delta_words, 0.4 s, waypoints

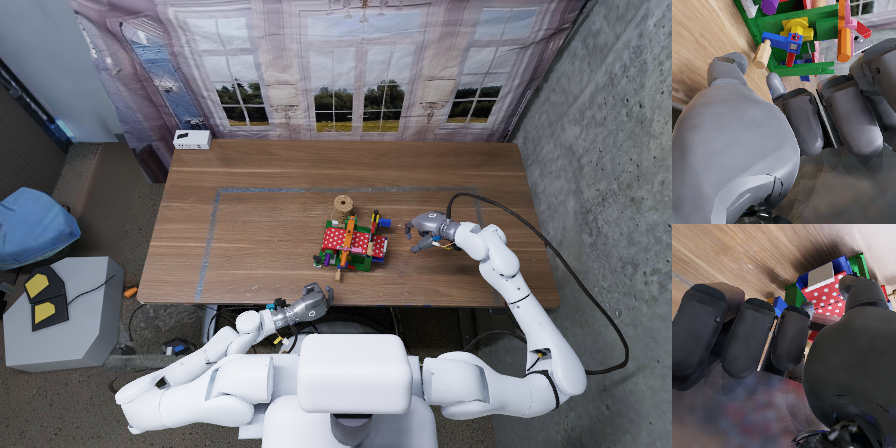R 250 1126 552, -11 99 -11, 12 -10 -99, 31, tips -66 -140 233, -63 -180 234, -26 -135 139, -12 -143 129, 5 -151 122. L -34 1273 454, 14 41 90, 91 -42 5, 24, tips -68 151 218, -67 183 218, -32 147 125, -13 153 117, 9 153 118. Camera 1335, 1 88 48, 100 -1 0

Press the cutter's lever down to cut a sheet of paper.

R left 55 up 26 near 20 tipaway 12 ccw 27 tipright 9 close 1t500500500i500500500r500500500 L left 50 up 30 away 8 tipnear 18 ccw 19 tipright 13 open 2i500500500m500500500
